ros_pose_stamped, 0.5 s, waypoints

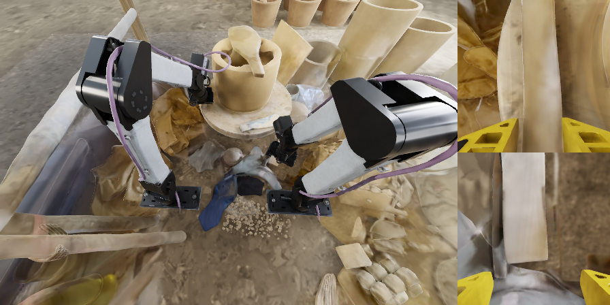R 205 -200 123, 21 -9 -97, -45 -89 -1, 65. L 440 152 235, 53 4 -85, 7 -100 0, 30. Camera -97 -8 737, 46 5 -89, 5 -100 -3
right_pose: {position: {x: 0.2052, y: -0.1998, z: 0.1229}, orientation: {x: 0.967, y: -0.230, z: 0.112, w: 0.020}}
right_gripper: {position: 0.0653}
left_pose: {position: {x: 0.4397, y: 0.1517, z: 0.2355}, orientation: {x: -0.960, y: -0.034, z: -0.276, w: 0.012}}
left_gripper: {position: 0.0301}

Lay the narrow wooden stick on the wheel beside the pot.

right_pose: {position: {x: 0.2212, y: -0.1944, z: 0.0873}, orientation: {x: 0.962, y: -0.231, z: 0.142, w: 0.005}}
right_gripper: {position: 0.0662}
left_pose: {position: {x: 0.4424, y: 0.1456, z: 0.2289}, orientation: {x: -0.955, y: -0.035, z: -0.293, w: 0.008}}
left_gripper: {position: 0.0236}
